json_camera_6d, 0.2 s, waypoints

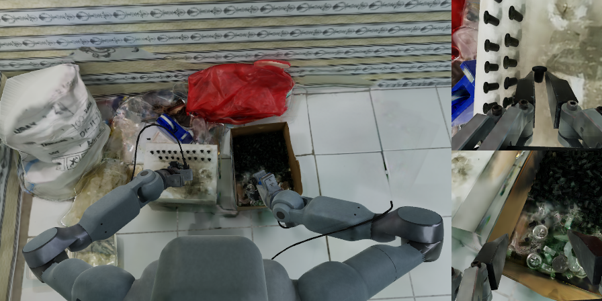R 110 130 1386, -25 -13 96, 87 -46 17, 60. L -159 71 1481, 31 -15 94, 7 99 14, 12. Camera 1552, 0 -33 -94
{"right": {"position": [0.110, 0.130, 1.386], "rotation": [-0.419, -0.880, -0.225, 0.873, -0.459, 0.167], "gripper": 0.060}, "left": {"position": [-0.159, 0.071, 1.481], "rotation": [0.947, -0.019, -0.321, 0.066, 0.988, 0.137], "gripper": 0.012}}

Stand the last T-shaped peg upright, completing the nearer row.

{"right": {"position": [0.110, 0.130, 1.387], "rotation": [-0.420, -0.879, -0.226, 0.873, -0.460, 0.162], "gripper": 0.060}, "left": {"position": [-0.206, 0.058, 1.485], "rotation": [0.807, -0.353, -0.474, 0.474, 0.865, 0.163], "gripper": 0.000}}
